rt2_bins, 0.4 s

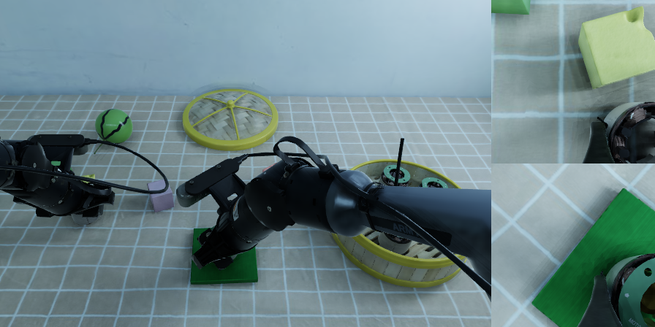R 364 50 37, 34 33 -88, 69 -73 0, 46. L 446 289 26, 48 -1 -88, -2 -100 -1, 45. Camera 11 20 514, 75 -1 -67, -1 -100 1

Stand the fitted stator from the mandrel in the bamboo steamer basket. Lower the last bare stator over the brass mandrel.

0 132 131 155 128 128 128 157 130 124 157 126 129 127 156
